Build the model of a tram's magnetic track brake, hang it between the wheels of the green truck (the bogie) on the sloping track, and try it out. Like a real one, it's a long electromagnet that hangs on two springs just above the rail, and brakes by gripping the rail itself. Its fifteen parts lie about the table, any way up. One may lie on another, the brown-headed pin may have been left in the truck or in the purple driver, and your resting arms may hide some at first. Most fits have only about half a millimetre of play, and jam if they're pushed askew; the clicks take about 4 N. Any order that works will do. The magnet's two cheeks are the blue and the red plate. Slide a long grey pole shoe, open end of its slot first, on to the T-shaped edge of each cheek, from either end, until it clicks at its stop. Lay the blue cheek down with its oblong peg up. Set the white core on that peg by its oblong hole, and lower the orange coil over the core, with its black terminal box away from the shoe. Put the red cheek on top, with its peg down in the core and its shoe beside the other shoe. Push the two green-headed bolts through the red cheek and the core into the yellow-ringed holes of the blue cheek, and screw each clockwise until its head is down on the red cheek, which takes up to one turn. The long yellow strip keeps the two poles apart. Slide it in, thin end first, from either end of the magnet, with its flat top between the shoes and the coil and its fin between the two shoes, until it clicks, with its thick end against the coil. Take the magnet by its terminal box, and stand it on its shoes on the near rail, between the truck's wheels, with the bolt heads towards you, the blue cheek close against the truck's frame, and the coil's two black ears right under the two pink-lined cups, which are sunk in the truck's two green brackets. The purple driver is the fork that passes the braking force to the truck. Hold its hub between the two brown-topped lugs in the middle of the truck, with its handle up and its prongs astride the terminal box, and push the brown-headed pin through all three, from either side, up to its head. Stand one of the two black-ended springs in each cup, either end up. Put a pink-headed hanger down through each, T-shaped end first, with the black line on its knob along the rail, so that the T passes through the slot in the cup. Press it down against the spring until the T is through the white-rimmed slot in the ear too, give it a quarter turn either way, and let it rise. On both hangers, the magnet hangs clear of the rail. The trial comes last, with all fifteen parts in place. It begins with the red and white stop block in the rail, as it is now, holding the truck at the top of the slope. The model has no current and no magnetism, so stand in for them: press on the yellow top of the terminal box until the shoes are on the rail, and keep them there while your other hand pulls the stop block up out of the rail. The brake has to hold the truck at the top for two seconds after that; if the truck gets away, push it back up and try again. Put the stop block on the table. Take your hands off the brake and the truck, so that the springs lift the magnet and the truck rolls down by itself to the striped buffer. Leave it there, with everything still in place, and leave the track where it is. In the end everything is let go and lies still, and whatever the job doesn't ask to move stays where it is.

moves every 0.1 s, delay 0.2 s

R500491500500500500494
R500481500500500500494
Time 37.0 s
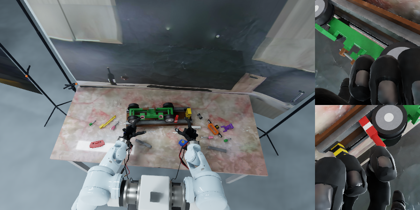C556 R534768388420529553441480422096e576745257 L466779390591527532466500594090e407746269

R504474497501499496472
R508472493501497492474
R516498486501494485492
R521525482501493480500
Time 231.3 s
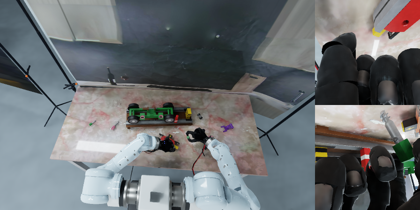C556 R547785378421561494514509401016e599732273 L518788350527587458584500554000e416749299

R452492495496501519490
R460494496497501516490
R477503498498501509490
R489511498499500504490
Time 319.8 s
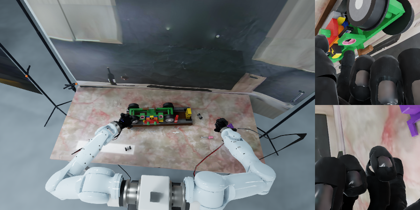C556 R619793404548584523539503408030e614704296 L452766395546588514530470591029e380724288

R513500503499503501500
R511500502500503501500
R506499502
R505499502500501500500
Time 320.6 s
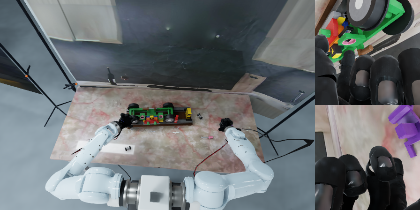C556 R628795404548586516531501405030e613706298 L452766395546588514530470591029e380724288

R503498503
R501499502
R499499502
R500499501
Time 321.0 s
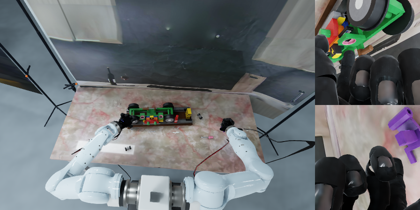C556 R630795404548587515530500405030e613706299 L452766395546588514530470591029e380724288

R500498501
R500498501
R500498501
R500499502
R500499502
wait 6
R502502503
R504505507500501500500
R507509511
R509512513501501499500
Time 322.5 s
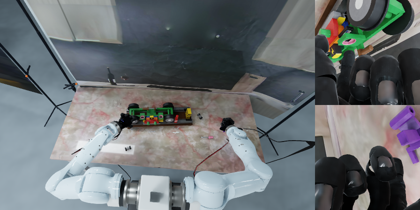C556 R631796405547587515530500405030e612707300 L452766395546588514530470591029e380724288

R510515510
R509518506
R508516502
R507513500
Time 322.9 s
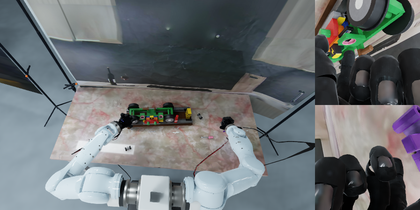C556 R633801410548587515529501404030e608712306 L452766395546588514530470591029e380724288

R504508500
R502505499
R501502499
hold
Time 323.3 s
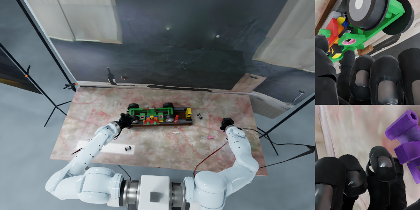C556 R635805410548586515528501404030e605715309 L452766395546588514530470591029e380724288

R500501499500500500471
R500501499500500500471
R500501499499500500492
R500501500499500500492
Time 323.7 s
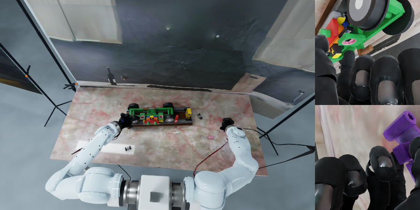C556 R635806410548586515528501404011e604715309 L452766395546588514530470591029e380724288

R500500500500500500492
R500497499
R500492499
R501484499
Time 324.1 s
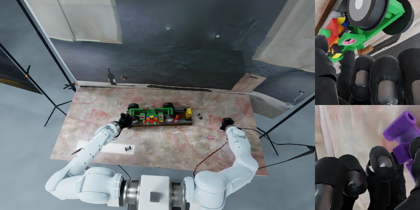C556 R635805411548587515528501404011e605715309 L452766395546588514530470591029e380724288

R500476500
R499478501
R498484502
R498493501
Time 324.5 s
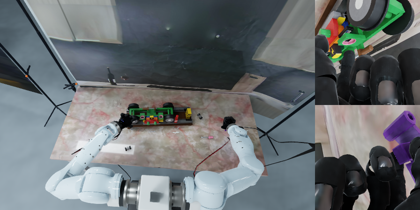C556 R636799410548586514528500404011e608711306 L452766395546588514530470591029e380724288

R500497500
hold
hold
hold
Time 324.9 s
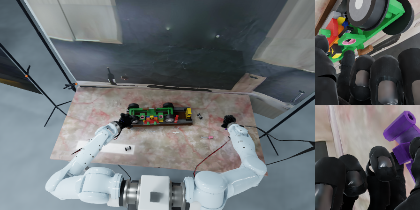C556 R635796410548587515528501404011e609709305 L452766395546588514530470591029e380725288

R492495500500498500492 L503499507496497498500
R482490500500495500492 L505499515493495497500
R468484502500492500492 L509496527490493494500
R460479503500490500492 L511495534486491493500
R452475503500488500492 L513493541484489492500
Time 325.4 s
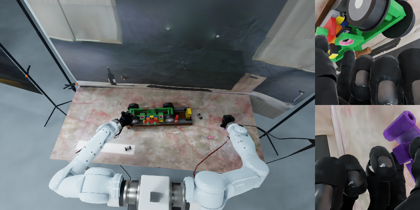C556 R630793411547587517532501405011e611707303 L453766399549587509524477594029e384728293

R450473503500487500492 L514493545483488491500
R448472503501487501492 L515493545483488491500
R449472503501487501492 L515493545482487491500
R449471504501487500492 L513494539485489492500
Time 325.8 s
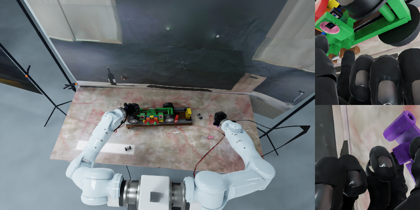C556 R614784412544587523546500411011e613703300 L458765412556583497509498600029e394734308

R449470504501488500492 L511494533488491494500
R449471504501488500492 L507497523491494496500
R450471504501487500492 L505497517494496496500
R449471504501487501492 L501499508496497498500
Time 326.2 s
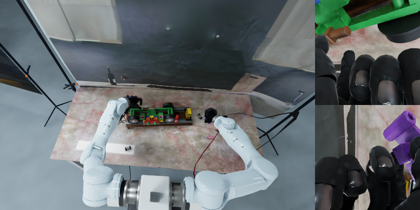C556 R594773413539587531561501420011e614700300 L463764428566575488494520598029e408732325

R449470504501487501492 L500499503
R448471504501487500492
R448472505501487500492e491508516
R446483504501487501492e488512519
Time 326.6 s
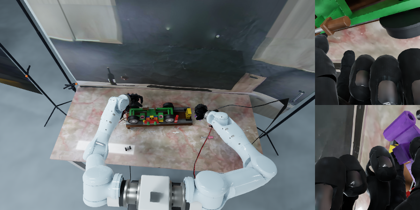C556 R571761415532587538576501434011e613700304 L465763432568572487491526596029e411730330

R444494504501487502492
R443502503500486501492
R444504503500486500492
R445505503500486500492
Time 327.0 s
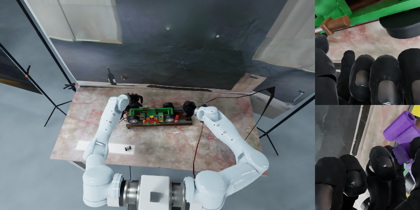C556 R548755417523587544587503450011e608703313 L465763432568572487491526596029e411730330

R445505503500486500492
R445505503500487500492
R445506504500487500492
R446506504500486500492
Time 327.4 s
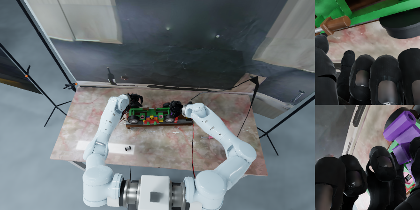C556 R524757419513587548595503469011e599707324 L465763432568572487491526596029e411730330

R446506504500487500492
R446505504500487500492
R446505504500486500492
R458510505501490500492
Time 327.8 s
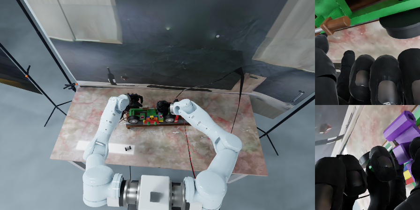C556 R501759421502587550599504489011e585708335 L465763432568572487491526596029e411730330

R469515504501493499492
R485519502500496499492
R495518501
R502513501
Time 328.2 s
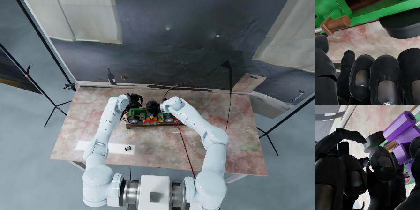C556 R485762422495586550600504503011e572708342 L465763432568572487491526596029e411730330

R500505498
hold
hold
hold
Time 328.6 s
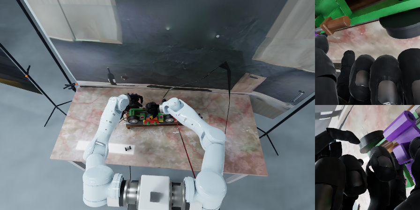C556 R484766423495586550600504503011e570709342 L465763432568572487491526596029e411730330

hold
R500502500
R499503501
R499504501
R498504500
R499505499
R499505499
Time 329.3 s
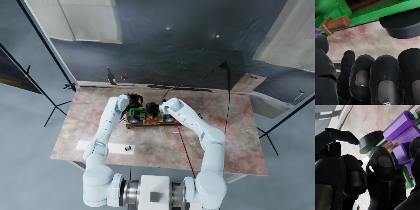C556 R484767423495586551600504503011e569709342 L465763432568572487491526596029e411730330

R499505499
R499504499
R499504500
R499504500
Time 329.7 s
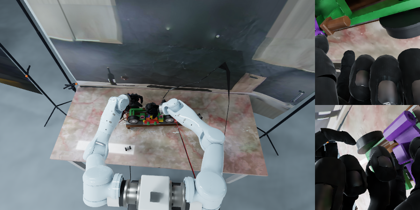C556 R484769423495586551600504503011e569710342 L465763432568572487491526596029e411730330

R499503499
R499502499
hold
hold
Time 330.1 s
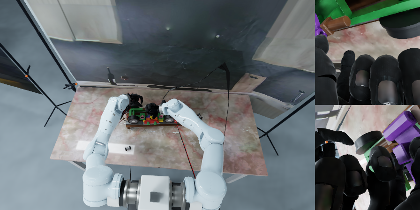C556 R484770423495586550600504503011e568710342 L465763432568572487491526596029e412730330

hold
L503506499
L506512499
L508518498500501500500
L507518498
L506516498
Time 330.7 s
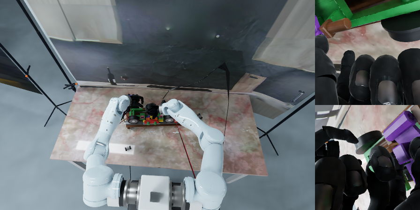C556 R483770423495586550600504504011e568710342 L466765432568572487491526596029e412731330

L505513499
L504510499
L503509499
L503508499
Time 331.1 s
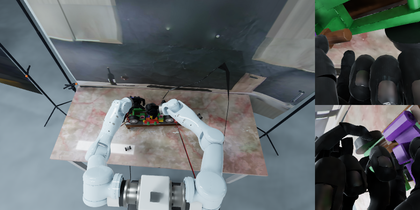C556 R483770423495586550600504504011e568710342 L469771431568572487491526596029e414733329

L503508499
L503506499
L502505499
L502505499
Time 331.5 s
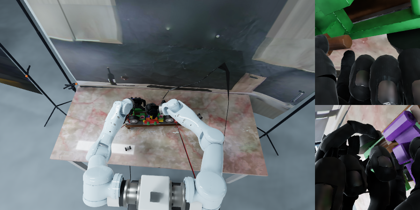C556 R483770423495586550600504504011e568710342 L470774431568572487491526596029e415733329

L501503499
hold
L500501500501500500470
L500501500501500500470
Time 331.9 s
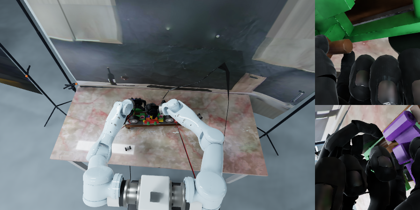C556 R483770423495586550600504504011e568710342 L470775431568572486491526596029e415734329

L500500499500500500490
L500500499500500500490
L500500499500501500490
hold
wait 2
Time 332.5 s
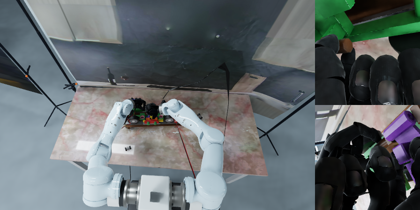C556 R483770423495586550600504504011e568710342 L470775431568572487491526596014e415734328

hold
L498500499
L497500499
L496500499
L494500499
L492500499
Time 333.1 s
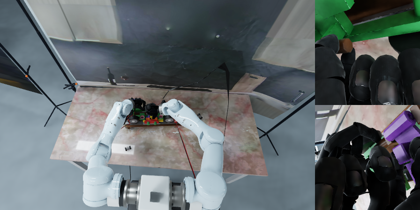C556 R483770423495586550600504504011e568710342 L470775431568572487492526596014e415734328

L489500498
L500500500
L500500500500500500490
hold
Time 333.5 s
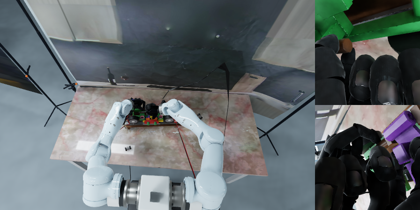C556 R483770423495586550600504504011e568710342 L469775431569571486493526596014e414734328

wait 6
L498500500
L498500500
L497500500
L497500500
L496501501
L495502503
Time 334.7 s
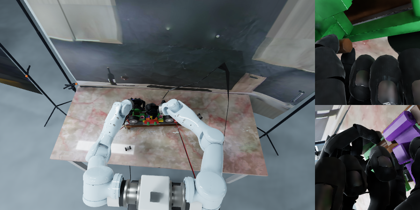C556 R483770423495586550600504504011e568710342 L469775430569571486493526596014e414734328

L494502504
L494501502
L494499498500499499490
L493496494
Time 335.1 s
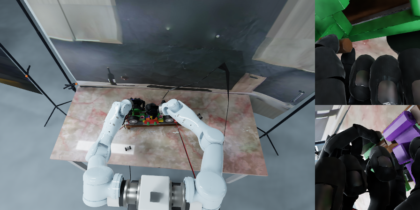C556 R483770423495586550600504504011e568710342 L469775431569571485494526596014e414733328

L495496494
L496500499
L495503505
L495503505
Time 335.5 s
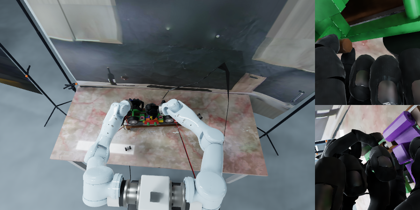C556 R483770422495586550600504504011e568710342 L467775429570570486494526596013e413734326

L496502504
L496502503
L496502503
L496502503
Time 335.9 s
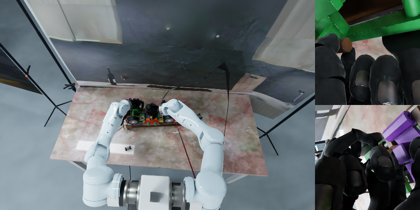C556 R483770422495586550600504504011e568710342 L467775430570569485495526596013e413734327

L496502503
L495502503
L496502503
L496502503
L495502503
L496502503
L496502503
L495502503
R501500500 L496502502
R501500499 L496501502
R501500498 L496501501
R500500497499499500492 L496500501
R500500498 L496500501
L496501501
L497501501
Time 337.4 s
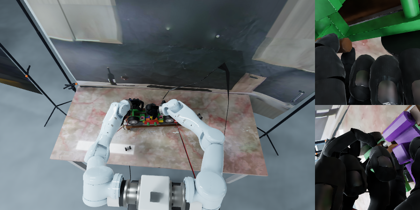C556 R483770422495586550600504504011e569710342 L467775430570570485495526596013e413734327

L497501501
L497501501
L497501501
L498501501
L498501501
L498500501
L498500501
L498500501
L498500501
hold
L498500500
L498499499
L498499499
L498499499
L499499500
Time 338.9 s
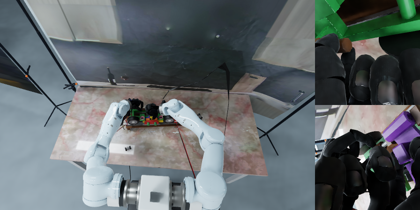C556 R483770422495587550600504505011e569710342 L466775429570570486493526596013e412734326

L498499499
L497499499
L495499499
L494499499
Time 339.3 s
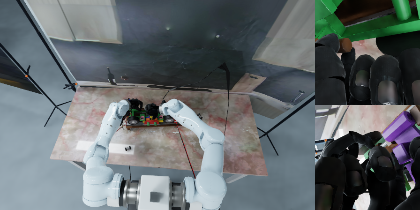C556 R483770422495587550600504504011e569710342 L464775429570570486493526596013e411734326

L493499499
L492498499
L491498498
L491499498
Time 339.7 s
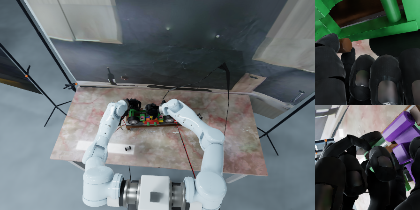C556 R483770422495587550600504504011e569710342 L461775429570570486493526596013e410734325

L492499498
L492498498
L496498499
L496499499
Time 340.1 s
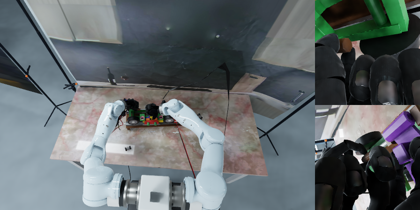C556 R483770422495587550600504505011e569710342 L457775429570570486493526596013e408733325

L496499499
L496499499
L496499499
L495499499
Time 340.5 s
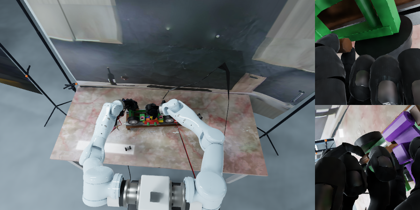C556 R483770422495587550600504505011e569710342 L454774429570570486493526596013e407733324

L496499499
L498499499
hold
L502500499
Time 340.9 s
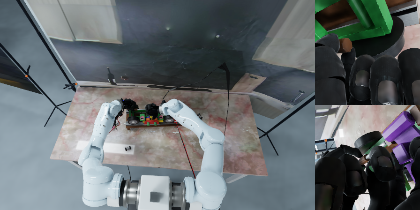C556 R483770422495587550600504505011e569710342 L452774429570570487493526596013e406732324

L503500499
L503499499
L502499499
hold
hold
L502499500
L502499500
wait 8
R500501499
R499502499
R499502499501500499492
R500502499
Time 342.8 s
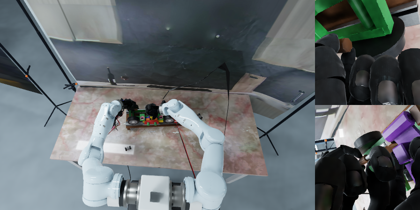C556 R483770422495587550600504505011e569710342 L452774428570570486493526596013e406732324

R499503499
R500505500
R500506500
R500506499
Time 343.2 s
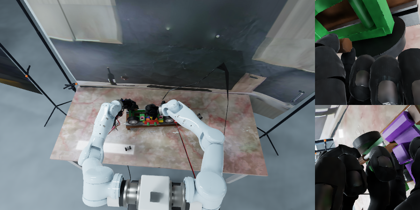C556 R483771421495586550600503504011e569711342 L452774428570570486493526596013e406732324

R500506500
R500506500
R500503500
hold
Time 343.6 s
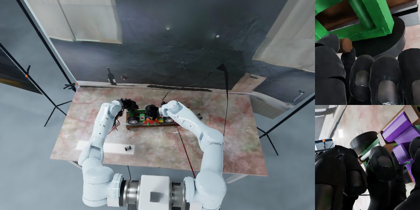C556 R483773421495586550600503504011e568711342 L452774428570570486493526596013e406732324

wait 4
R500501499 L501500500
L503500500
L504500501
L505501501
L505501500
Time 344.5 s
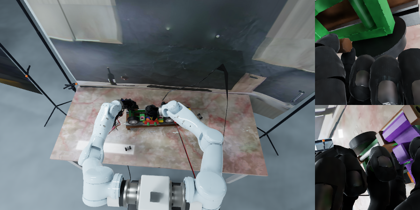C556 R483774421495586551600503505011e568712342 L452774428570570486493526596013e406732324

L505501500
L505500501
L505500501
L504500501
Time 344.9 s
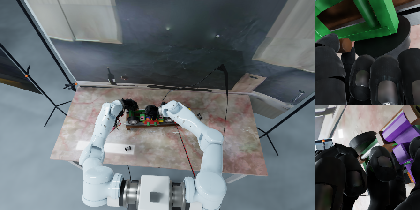C556 R483774421495586551600503504011e568712342 L454774428570570486493526596013e407733324

L504500501
L504500501
L505500501
L505501501
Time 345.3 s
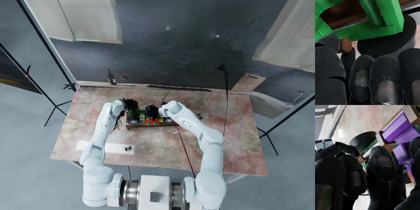C556 R483774421495586551600503504011e568712342 L456774428570570486494526596013e407733324

L506501500
L504500501
L505500501
L503500501
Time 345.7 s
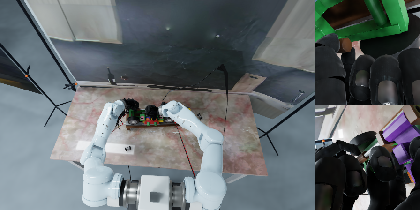C556 R483774421495586551600503504011e568712342 L457774429570570486494526596013e408733325

hold
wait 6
R500501500500500500520
R500501500500500500520
R500501500500500500512
